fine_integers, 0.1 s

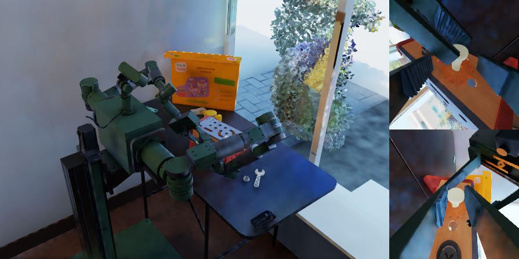R 364 10 122, 30 93 -20, 9 18 98, 25. L 384 27 128, 48 -47 -74, -26 73 -63, 68. Camera -584 -1270 1287, 48 67 -56, 81 -59 0
36376,1039,12182,3958,22717,18600,2474,38365,2713,12794,-5761,25481,-8450,6774

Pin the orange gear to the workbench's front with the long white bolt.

36494,1142,11985,3643,22431,18624,1803,38174,2895,12994,-5729,25448,-8438,6777
